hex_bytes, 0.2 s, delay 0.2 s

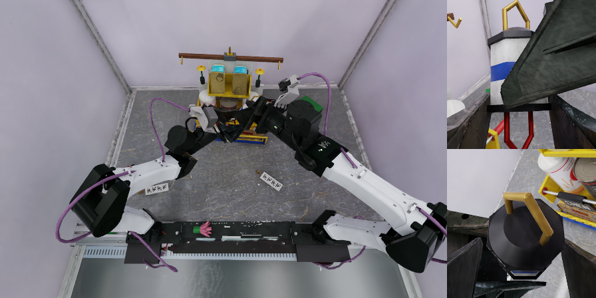R 48 516 409, -60 15 79, 67 63 39, 67. L 41 526 406, 85 -36 39, 44 7 -89, 47. Camera 857, -3 87 49, 100 3 0

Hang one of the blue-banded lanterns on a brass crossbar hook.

80280F8027F58027F1F5E800800800800800800FAD
